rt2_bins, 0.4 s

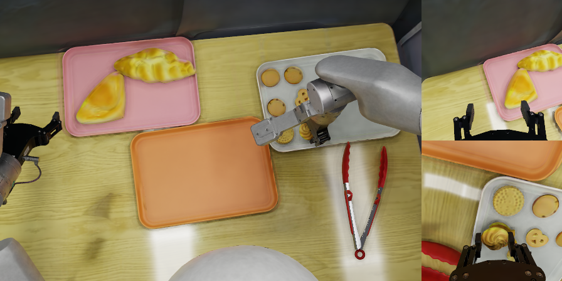R 391 -234 53, 1 -1 -100, 97 25 1, 39. L 461 312 183, 78 -24 -58, -28 -96 1, 71. Camera 113 25 1140, 25 -4 -97, -15 -99 0

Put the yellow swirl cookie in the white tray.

0 141 83 123 128 128 131 185 128 128 128 128 128 128 0
